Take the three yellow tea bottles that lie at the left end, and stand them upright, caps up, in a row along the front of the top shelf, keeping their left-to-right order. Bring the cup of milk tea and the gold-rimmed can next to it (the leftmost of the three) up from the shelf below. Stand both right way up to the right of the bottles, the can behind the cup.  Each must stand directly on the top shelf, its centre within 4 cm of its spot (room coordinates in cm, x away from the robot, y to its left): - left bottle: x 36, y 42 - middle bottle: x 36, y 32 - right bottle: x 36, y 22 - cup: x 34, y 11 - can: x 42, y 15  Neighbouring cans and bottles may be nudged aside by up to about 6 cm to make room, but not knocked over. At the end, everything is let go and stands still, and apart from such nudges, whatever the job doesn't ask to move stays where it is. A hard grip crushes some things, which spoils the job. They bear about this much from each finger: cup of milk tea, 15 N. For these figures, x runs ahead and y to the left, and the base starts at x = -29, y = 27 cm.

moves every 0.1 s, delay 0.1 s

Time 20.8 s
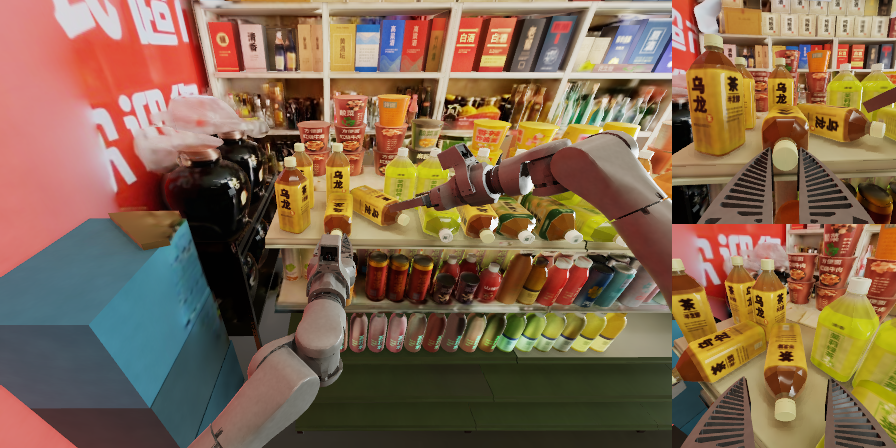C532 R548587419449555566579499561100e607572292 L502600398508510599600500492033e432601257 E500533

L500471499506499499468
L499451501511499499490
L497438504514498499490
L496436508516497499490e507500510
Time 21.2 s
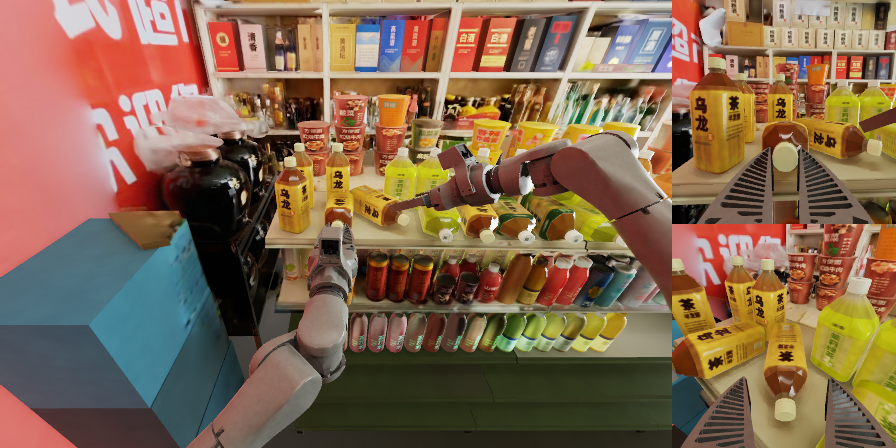C532 R548587419449555566579499561100e607572292 L503590398507502600600499493033e432601258 E500533

L495437512516497500490e508500513
L495443518516498499490
L493445523518497499490
L492454527512497500490
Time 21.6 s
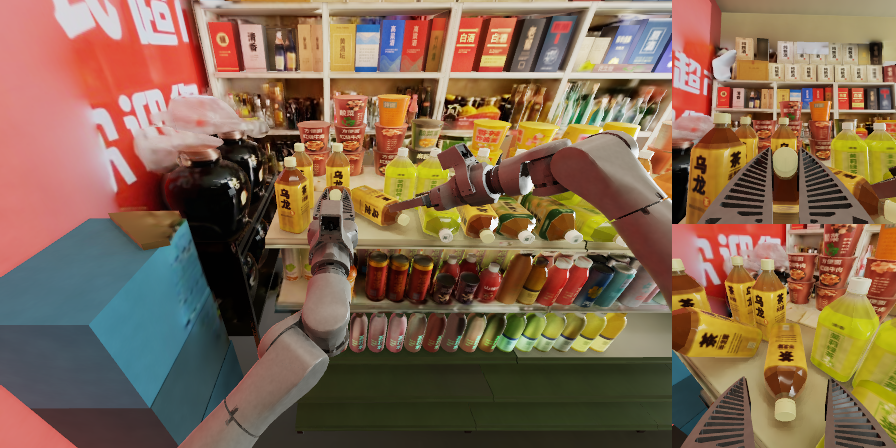C532 R548587419449555566579499561100e607572292 L501568404504481598600499496032e435600265 E500533

L493462529505498500490
L493471523494498500490
L496479517485498500490
L497481514483499500490
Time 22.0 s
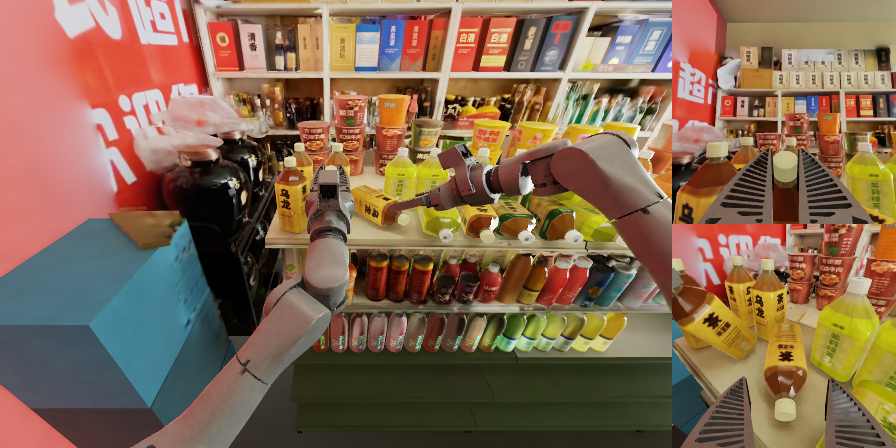C532 R548587419449555566579499561100e607572292 L499558415501484599600500499032e439597275 E500533

L497481514483499499490
L496482513485499499490e538485533
L498482511488499499490e536482531
L500483509490500499490
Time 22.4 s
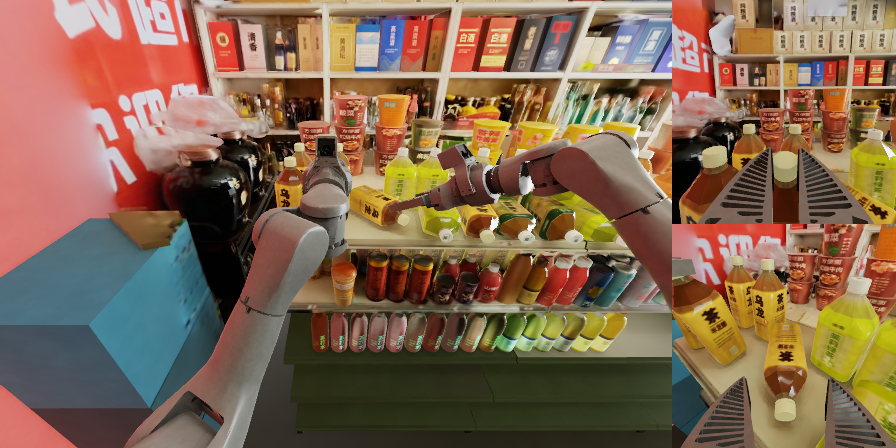C532 R548587419449555566579499561100e607572292 L497556421499510600600500501032e450593286 E500533

L501486505495500499490
L500488505497499499490
L499493506495499500490
L498492506495499500490
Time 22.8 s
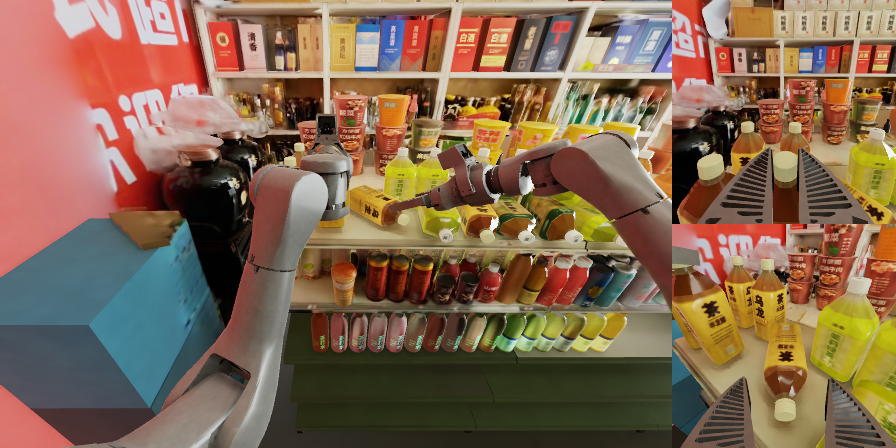C532 R548587419449555566579499561100e607572292 L497554424499520598600500501032e458588294 E500533

L499491505496500499490
L499492505496500499490
L499493505495499500490
L500492503
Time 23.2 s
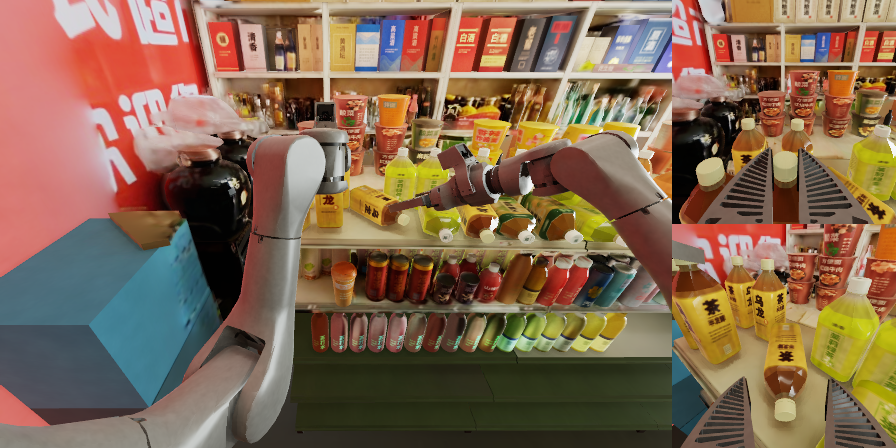C532 R548587419449555566579499561100e607572292 L496554426499528596600500502032e463583299 E500533

L500491502
L498494501
L497496500
L497496500
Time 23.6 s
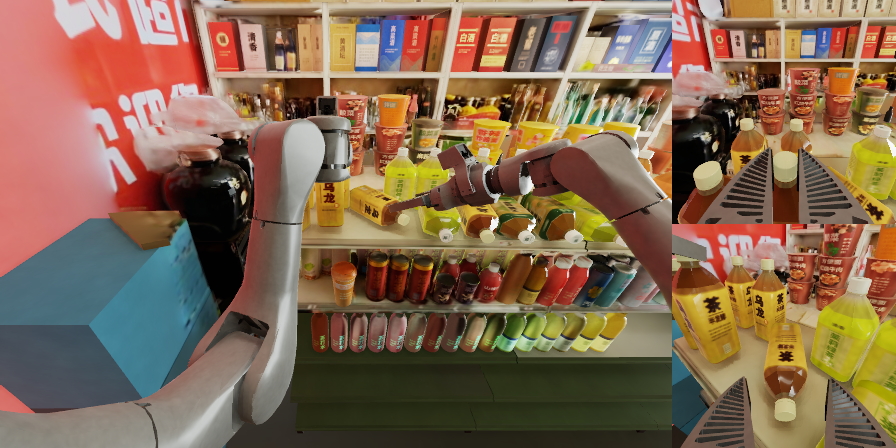C532 R548587419449555566579499561100e607572292 L497553427499530595600500502032e464580301 E500533

L498496500
L498496500
L499497500
L499497500
L499498500
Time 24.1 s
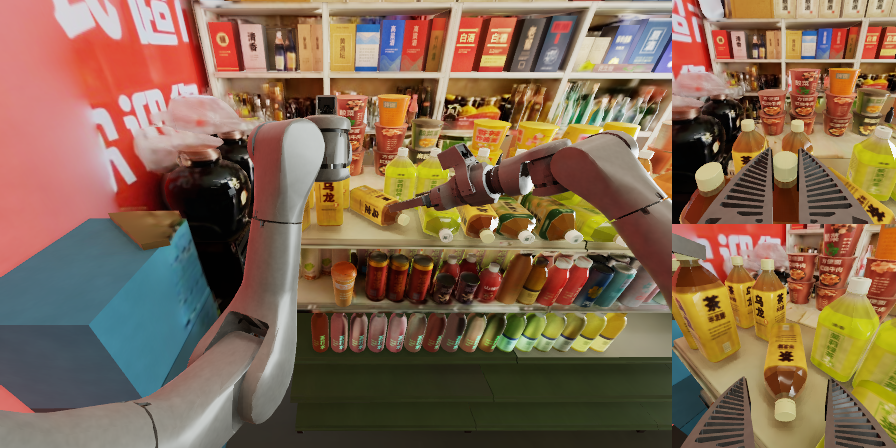C532 R548587419449555566579499561100e607572292 L497552427498530595600500502032e464580301 E500533

hold
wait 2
R492508510 L501506499501501501490
R484515520 L501512498502501503490
R485511520 L502515498501501503490
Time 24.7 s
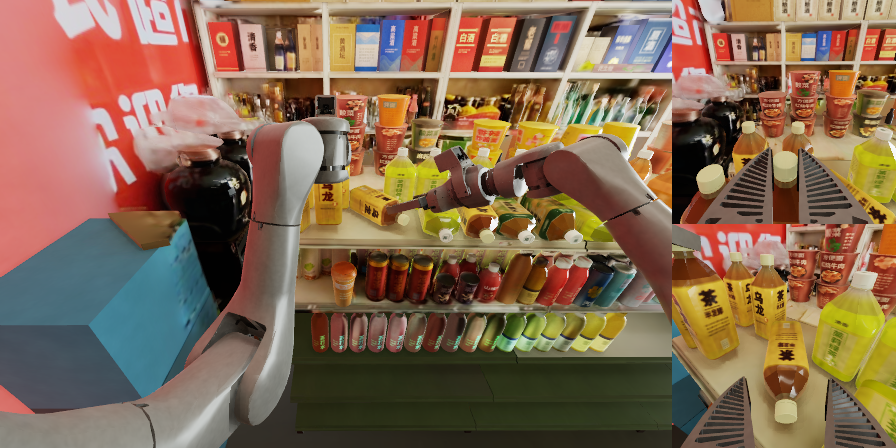C532 R546591421449556566579500561100e605572293 L497552427498528596600501502032e462581301 E500533

R485509521 L500514499
R483513524 L499512499
R487508518 L500510499
R492501511 L499509500
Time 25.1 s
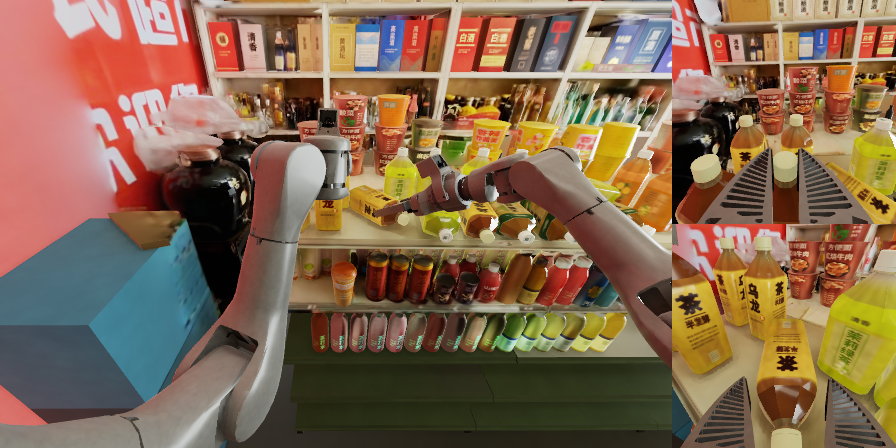C532 R540597429449556566579500561100e599573298 L497557426499528596600503501032e459583299 E500533

R497499505501500500462 L499505499500500500525
R499498502501500500462 L499503499500500500525
R501498501500500500481 L500501485500500500522
R500498501500500500483 L500503472499501501505
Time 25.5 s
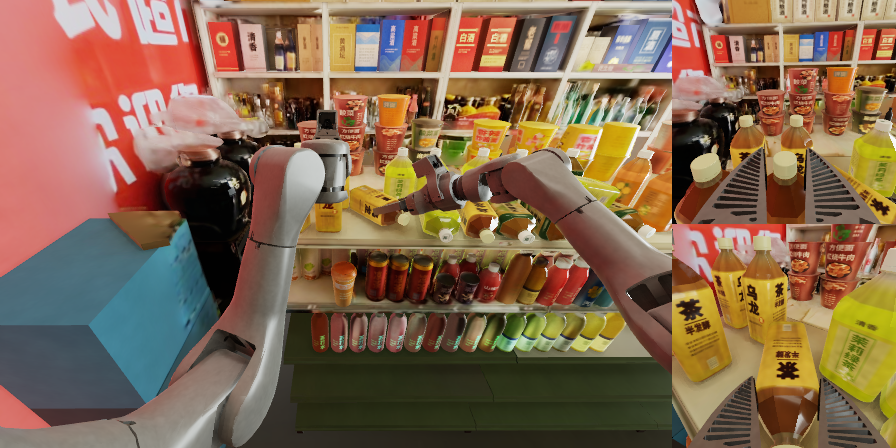C532 R539597431449555566579500561081e597573299 L497556425499526597600501501053e458585297 E500533

R498497499501503500483 L500518468499504501507
R495496497501506500483 L499530470500506501506
R492500492499507500490 L498537471501507501500
R492504491498503500490 L499528481500504501500
